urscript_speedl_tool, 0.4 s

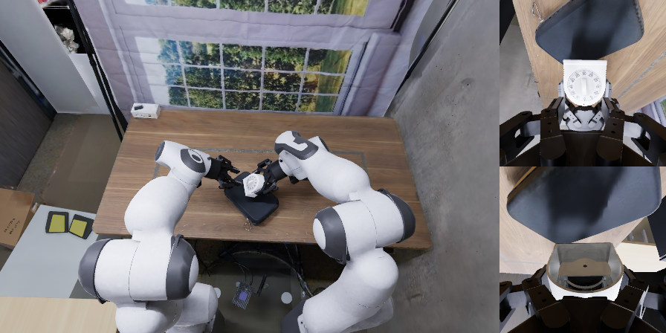R 33 1067 589, -73 67 -13, 17 0 -99, 77. L -42 992 576, 72 69 11, -15 0 99, 46. Camera 1251, 1 85 53, 100 -1 0

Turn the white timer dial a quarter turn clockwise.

speedl(in_tool([-0.001, 0.001, 0.002, 0.01, 0.01, 0.00]), a=5) # right
rq_move(145) # right
speedl(in_tool([0.000, 0.000, 0.000, 0.00, 0.00, 0.00]), a=5) # left
rq_move(118) # left
